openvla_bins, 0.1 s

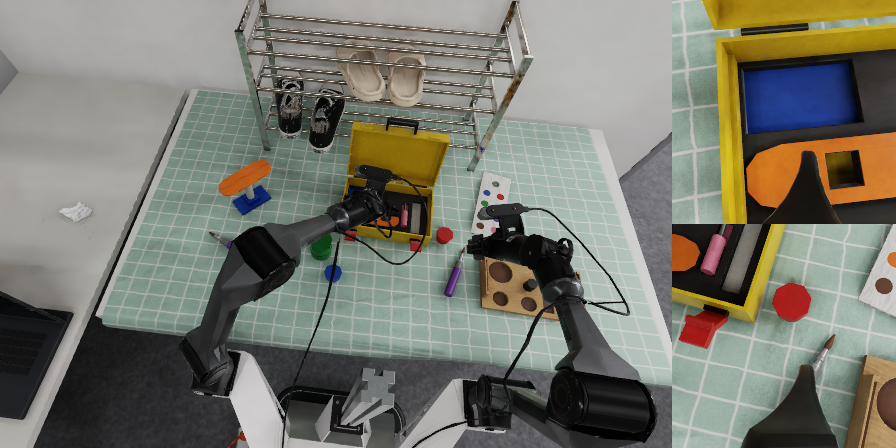R 343 43 866, -8 -3 100, 99 -10 8, 56. L 96 -48 988, 13 -5 99, 96 27 -12, 56. Camera 910, 3 -50 -87

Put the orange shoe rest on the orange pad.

128 128 128 128 128 128 144 117 125 127 128 129 132 196
